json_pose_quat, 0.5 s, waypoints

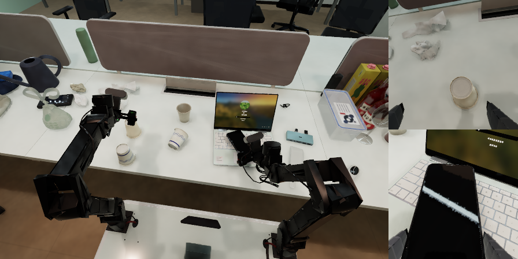R 366 -174 51, 74 42 -53, 50 -87 0, 81. L 369 388 207, 79 20 -59, 9 -97 -21, 86. Camera -195 -12 810, 65 9 -76, 14 -99 0
{"right": {"position": [0.366, -0.174, 0.051], "rotation": [0.124, -0.845, -0.224, -0.469], "gripper": 0.081}, "left": {"position": [0.369, 0.388, 0.207], "rotation": [0.114, -0.891, 0.004, -0.440], "gripper": 0.086}}

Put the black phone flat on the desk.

{"right": {"position": [0.372, -0.172, 0.061], "rotation": [0.125, -0.836, -0.227, -0.484], "gripper": 0.069}, "left": {"position": [0.379, 0.395, 0.219], "rotation": [0.083, -0.860, -0.068, -0.498], "gripper": 0.087}}
